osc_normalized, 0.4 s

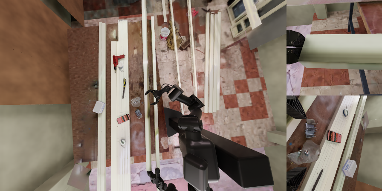R 274 -434 264, 75 33 -57, 41 -91 1, 105. L 354 426 26, 53 -4 -85, -85 7 -53, 0. Camera 318 -407 1231, -1 -8 -100, -99 12 0

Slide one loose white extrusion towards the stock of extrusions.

[0.000, 0.000, 0.000, 0.000, 0.000, 0.000, -1.00, -0.031, -0.343, -0.002, 0.003, 0.001, 0.002, 1.00]
